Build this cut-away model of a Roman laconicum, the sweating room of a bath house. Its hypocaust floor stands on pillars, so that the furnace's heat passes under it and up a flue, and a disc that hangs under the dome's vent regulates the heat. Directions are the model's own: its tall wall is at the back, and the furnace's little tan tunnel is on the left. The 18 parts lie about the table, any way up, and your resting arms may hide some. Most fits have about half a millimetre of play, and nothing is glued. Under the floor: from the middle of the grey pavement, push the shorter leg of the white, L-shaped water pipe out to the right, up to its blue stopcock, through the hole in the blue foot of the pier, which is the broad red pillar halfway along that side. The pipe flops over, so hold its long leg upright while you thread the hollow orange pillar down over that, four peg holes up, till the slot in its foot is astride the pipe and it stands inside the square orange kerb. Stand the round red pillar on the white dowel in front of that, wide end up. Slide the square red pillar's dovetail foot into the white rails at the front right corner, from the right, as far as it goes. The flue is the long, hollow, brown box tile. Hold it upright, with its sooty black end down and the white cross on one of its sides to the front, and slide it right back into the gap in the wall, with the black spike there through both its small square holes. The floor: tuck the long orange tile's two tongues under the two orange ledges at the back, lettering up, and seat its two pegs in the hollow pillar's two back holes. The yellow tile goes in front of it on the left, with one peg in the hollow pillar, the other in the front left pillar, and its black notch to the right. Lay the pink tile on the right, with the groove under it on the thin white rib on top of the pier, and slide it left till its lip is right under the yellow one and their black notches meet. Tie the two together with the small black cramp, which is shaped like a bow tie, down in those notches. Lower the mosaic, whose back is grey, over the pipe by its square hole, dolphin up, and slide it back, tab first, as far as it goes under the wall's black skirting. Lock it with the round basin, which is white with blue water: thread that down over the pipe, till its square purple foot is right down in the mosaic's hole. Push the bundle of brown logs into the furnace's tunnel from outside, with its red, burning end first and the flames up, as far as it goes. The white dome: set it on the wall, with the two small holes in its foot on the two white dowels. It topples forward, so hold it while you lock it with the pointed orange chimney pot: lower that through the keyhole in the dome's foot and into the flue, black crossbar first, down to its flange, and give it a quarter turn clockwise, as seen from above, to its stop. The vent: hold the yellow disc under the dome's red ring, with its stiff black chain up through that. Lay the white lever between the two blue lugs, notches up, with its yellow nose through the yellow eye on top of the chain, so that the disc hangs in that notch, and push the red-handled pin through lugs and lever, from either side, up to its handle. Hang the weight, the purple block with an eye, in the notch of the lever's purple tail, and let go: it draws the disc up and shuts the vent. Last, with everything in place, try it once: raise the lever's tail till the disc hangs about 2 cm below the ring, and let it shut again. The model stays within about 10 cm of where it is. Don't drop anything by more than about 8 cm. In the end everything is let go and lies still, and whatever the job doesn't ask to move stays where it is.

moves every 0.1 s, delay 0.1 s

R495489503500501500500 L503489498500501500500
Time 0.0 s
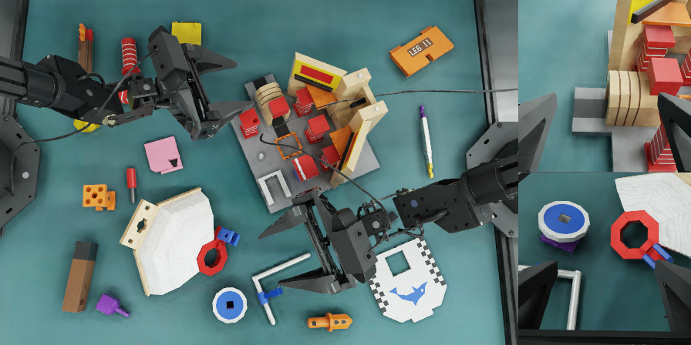C578 R513678255413537467458481589072 L502676327589533532537491407072

R490480506500503500500 L506479495499502500500
R484462510500504501500 L509455491500504499500
R480448512500505502500 L512435488500506497500
R481436518499507502500 L508424484501507496500
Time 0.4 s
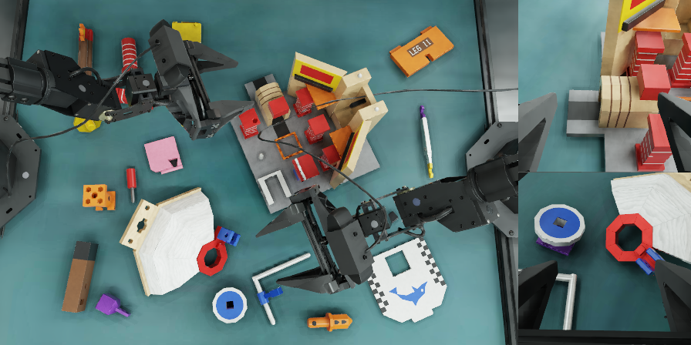C578 R511672257414541470460481590072 L504668324589536528534490406072

R484429521499508502500 L503420483501507497500
R490421526498509502500 L495419481502506497500
R496418529498510501500 L490419481502506497500
R505419532497510501500 L482422480502506498500
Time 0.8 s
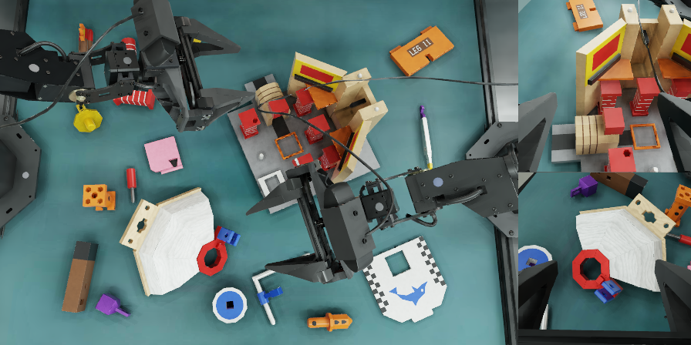C578 R508650264412542478468482593072 L502643318591536522527490404072

R512419534497510501500 L476423481503506498500
R521425535497510501500 L469427481503505498500
R528428536497510501500 L465429480503505498500
R537434537496511500500 L458433481504505498500
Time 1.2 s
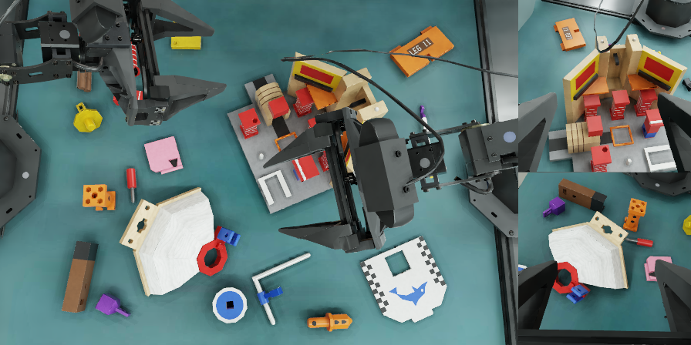C578 R515628275411544487478485597072 L492621311592536517521492402072

R542439538495512500500 L454438482503504498500
R549447538494512500500 L449443483503504498500
R554455537494513499500 L446447483504504499500
R560464534494513499500 L444454484503503499500
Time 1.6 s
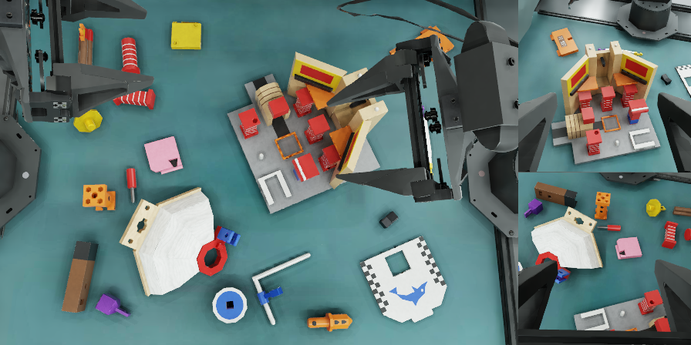C578 R532611288411546497492491599072 L474602305593535513516494401072

R563470531493513498500 L442460485504503499500
R565475525493513498500 L448468488503502499500
R566478520494512498500 L454475490
R558481511495509499500 L467483493502501500500
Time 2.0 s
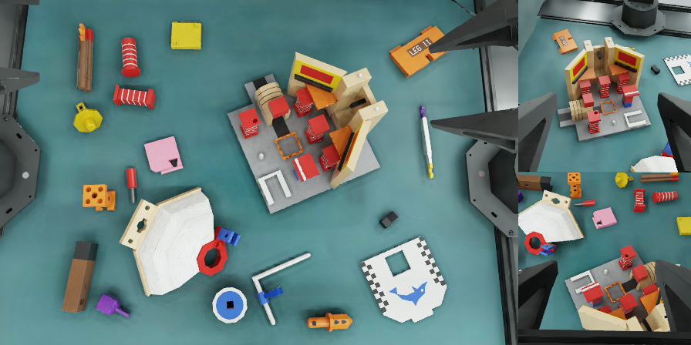C578 R556603297413549507507499600072 L454591300593534512514497401072

R550484507496508499500 L475487495
R537487503497506499500 L488491499
R528489501498504499500 L497493500
R514491500 L502495500
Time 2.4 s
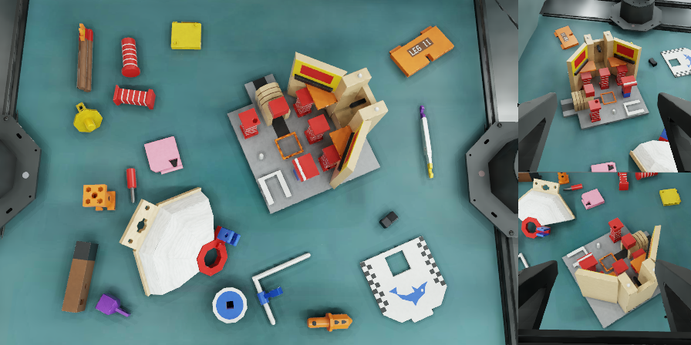C578 R571600299414550511515503599072 L447589299593534512513498401072

R503493501 L503494501
R498494501 L503495500
R497494501 L503495501
R497495501 L503495501
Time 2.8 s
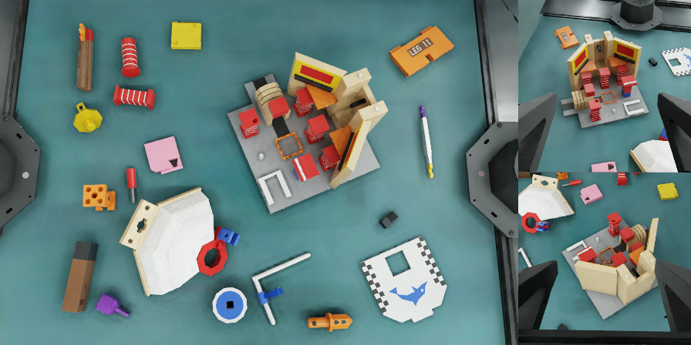C578 R573599299415550512516503599072 L447589298593534512513498401072

R496494501 L503495500
R497494501 L504495501
R496495502 L504496501
R496495502 L504495501
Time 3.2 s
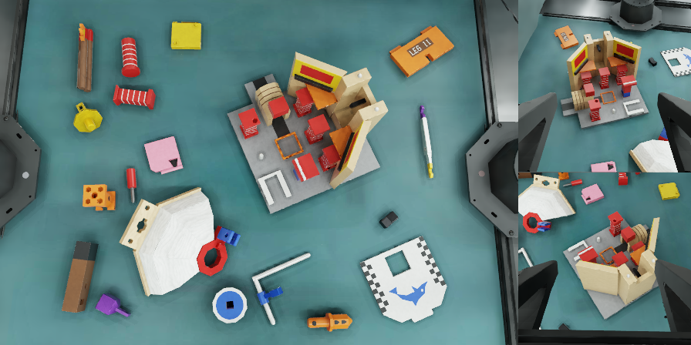C578 R573599299414550511515504599072 L447589298593534512513498401072

R496495501 L503495501
R496494501 L504496501
R496495501 L504495502
R497494501 L503495502
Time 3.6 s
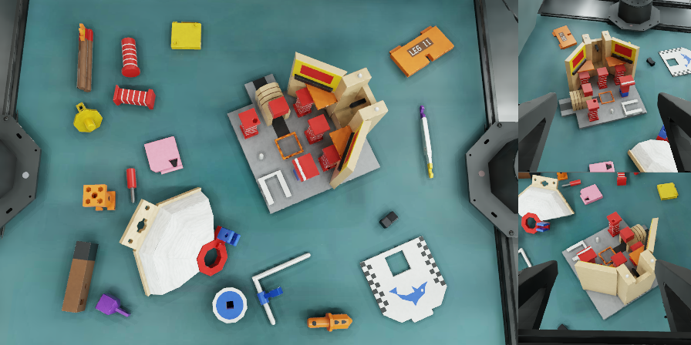C578 R573599299414550512515503599072 L447589298594534511512498401072

R497494501 L504495502
R496495502 L504495503
R497494501 L504495502
R496495501 L504495502
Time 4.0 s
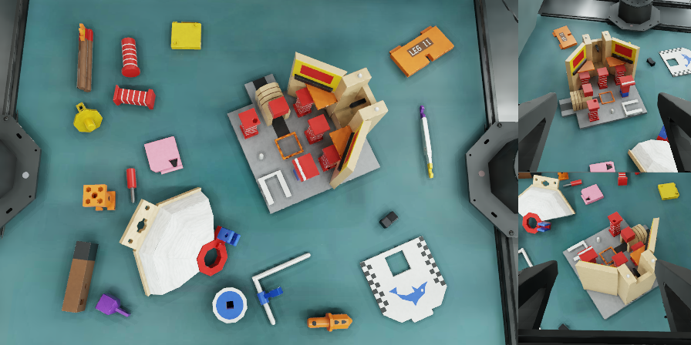C578 R573599299414550512516503599072 L447589298594534511512498401072

R496495501 L504495502
R496495501 L504495502
R496495501 L504495502
R496494501 L504495503
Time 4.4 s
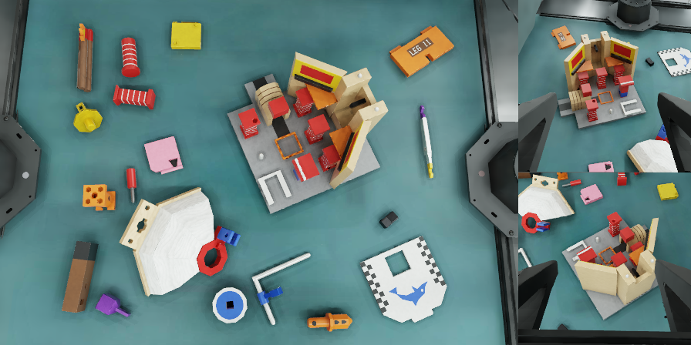C578 R573599299414550512515503599072 L447589298594534511512498401072

R496495501 L504495503
R496495501 L504495502
R496495501 L504496502
R496495502 L503495502
R496495502 L504495501
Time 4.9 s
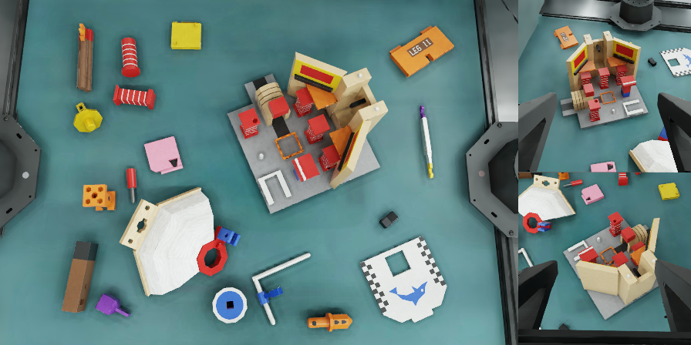C578 R573599299414550511515504599072 L447589298594534512513498401072

R496495502 L504495501
R496495501 L504495501
R496495501 L504496500
R496495501 L504495500
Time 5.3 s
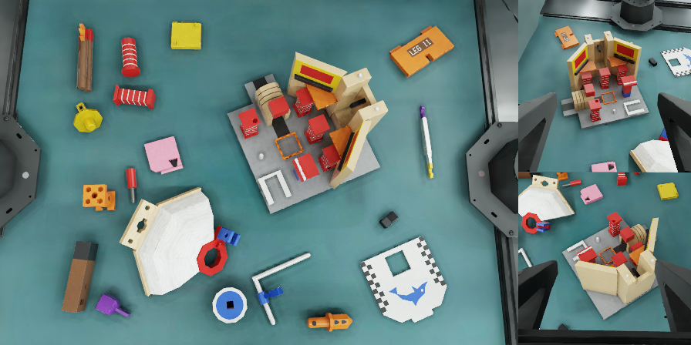C578 R573599299414550512516503599072 L447589298593533512513498401072

R496495501 L504495500
R496495501 L504496501
R496495502 L504495501
R496495502 L503495501
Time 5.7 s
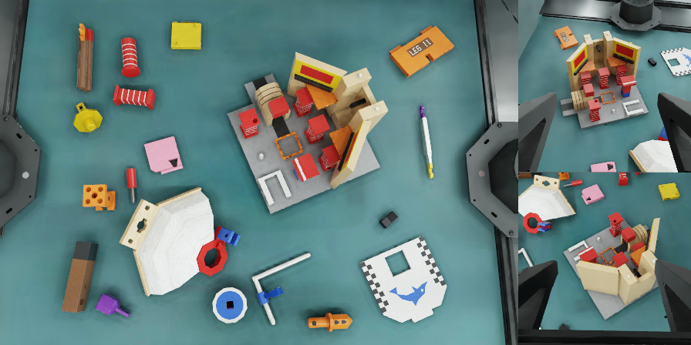C578 R573599299414550511515504599072 L447589298594534511513498401072

R496495502 L504496501
R497495502 L504496501
R496495502 L504495502
R496495502 L504495502
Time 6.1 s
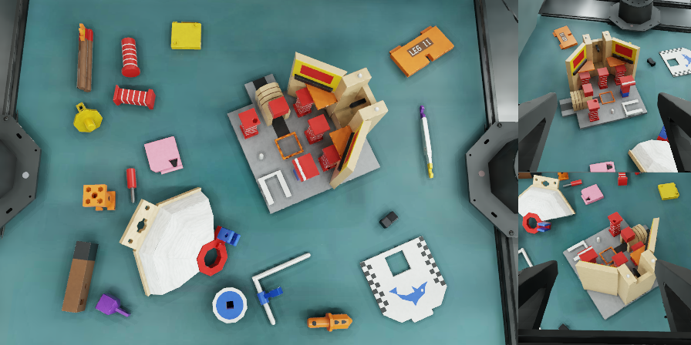C578 R573599299414550511515504599072 L447589298594534511512498401072

R496495502 L504496502
R496495502 L504496502
R496495502 L504495502
R496495501 L504495502
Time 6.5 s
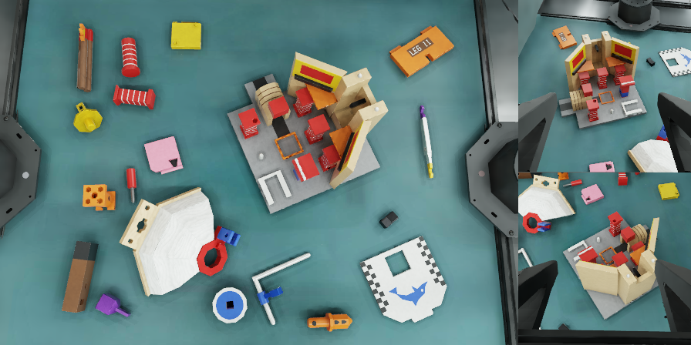C578 R573599299414550511515504599072 L447589298594534512513498401072

R496495501 L504496501
R496495501 L504496501
R496495501 L504496501
R496495500 L504496501
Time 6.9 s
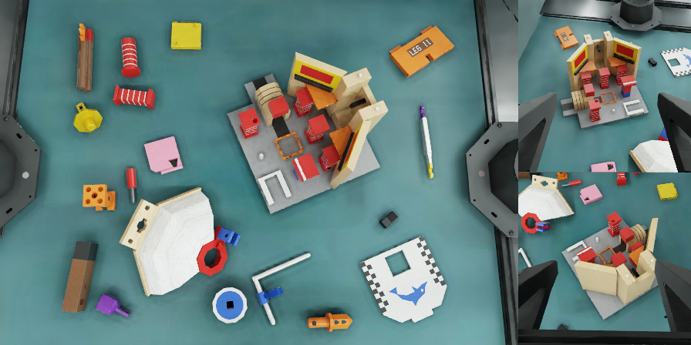C578 R573599299414550512516503599072 L447589298593533512513498401072

R496495501 L504495501
R496494501 L504496501
R497495501 L504496501
R496495501 L503495502
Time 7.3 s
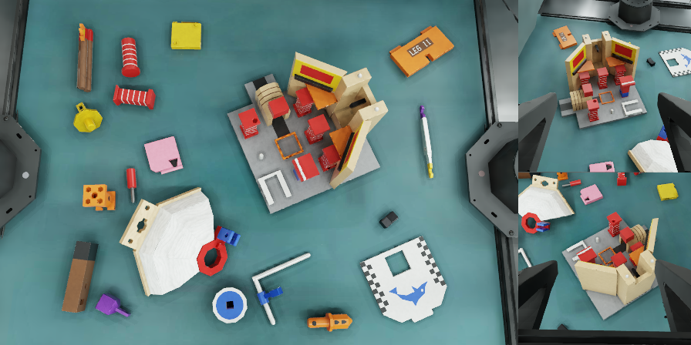C578 R573599299414550512515503599072 L447589298594534511512498401072

R496495502 L504495502
R496495502 L504495502
R496495502 L504496503
R496495502 L504495502
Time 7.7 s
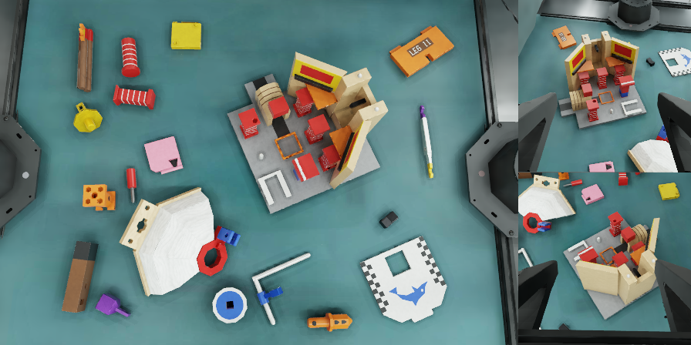C578 R573599299414550512515504599072 L447589298594534511512498401072

R496495501 L504495502
R496495501 L504496502
R496495500 L503495502
R496495501 L504495501
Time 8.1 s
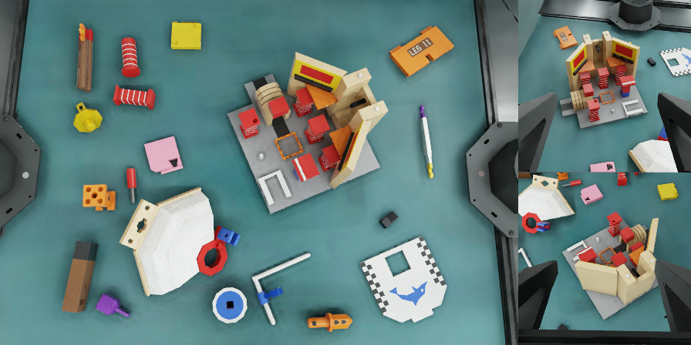C578 R573599299414550512516503599072 L447589298594534511512498401072

R496495501 L503495502
R496495501 L504495502
R496495501 L504496502
R496495502 L504496501
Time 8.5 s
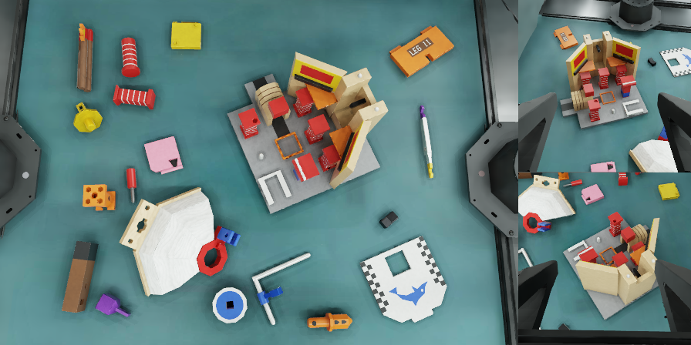C578 R573599299414550511515504599072 L447589298594534511513498401072

R496495501 L504496501
R496495502 L504495502
R496495501 L504496501
R496495501 L504496501
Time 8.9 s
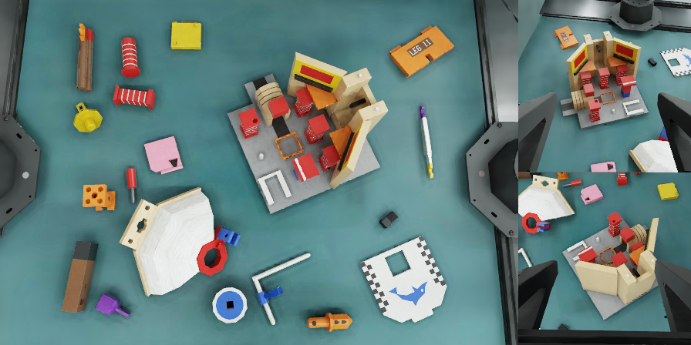C578 R573599299414550512515503599072 L447589298594534511513498401072

R496495501 L504495501
R496495500 L503495502
R496495501 L504495502
R496495501 L504496501
